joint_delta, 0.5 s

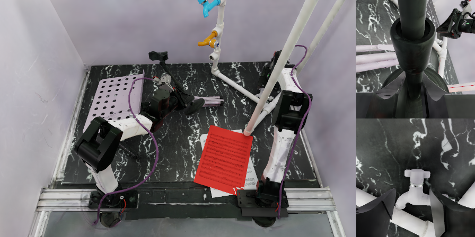R joints -12 137 119 -41 -3 7, 550 -416 48, 51 -6 -86, -29 -95 -10, 49. L joints -35 101 55 34 2 -47, 404 -17 169, 78 -59 -21, -28 -63 72, 15. Camera -177 19 949, 52 2 -86, 0 -100 -2

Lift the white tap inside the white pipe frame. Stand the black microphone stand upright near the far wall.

R500487497506505498501 L539568648530503597485
